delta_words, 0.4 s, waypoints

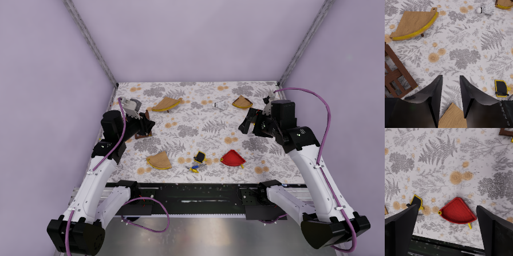R 240 627 372, -22 68 70, 95 32 -1, 83. L -202 633 411, 46 35 82, 89 -20 -41, 25. Camera 858, -2 86 51, 100 2 0

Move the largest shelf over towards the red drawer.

R right 137 up 1 away 49 tipnear 12 cw 9 tipright 18 L right 9 down 75 away 117 tipnear 6 cw 28 tipleft 4 close 1
